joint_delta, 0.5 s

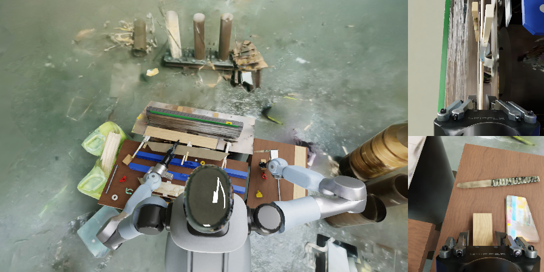R joints -152 -16 79 110 111 -16 32, 406 -357 445, 38 1 -93, 3 -100 0, 45. L joints 74 -48 -10 -94 58 -5 -25, 504 206 555, 90 -43 0, 0 0 -100, 17. Camera -101 0 1794, 46 3 -88, 4 -100 -2

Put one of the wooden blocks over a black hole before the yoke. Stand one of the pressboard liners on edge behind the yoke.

R501501499499498499498455 L501506498496494495506483
